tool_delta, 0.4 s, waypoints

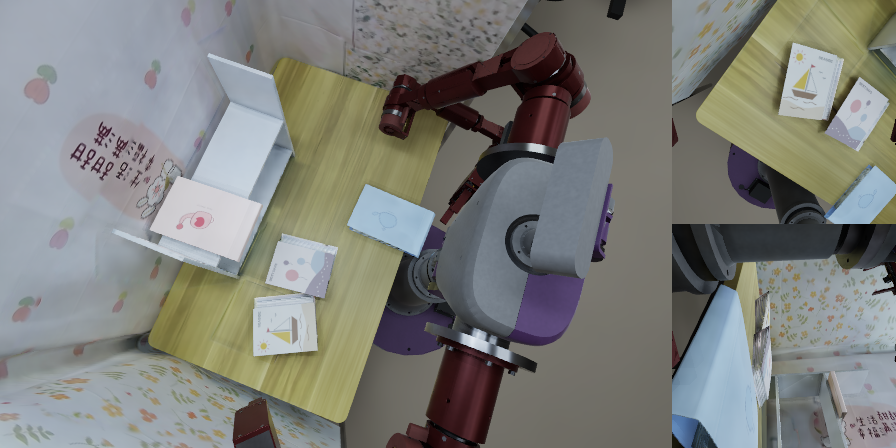R 331 983 260, -61 -7 -79, 1 -100 7, 92. L -113 621 -200, -24 96 12, -30 -19 93, 92. Camera 1043, 0 97 23, 100 0 0

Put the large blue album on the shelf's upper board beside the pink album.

R480455499508496496500 L498499500500500500500
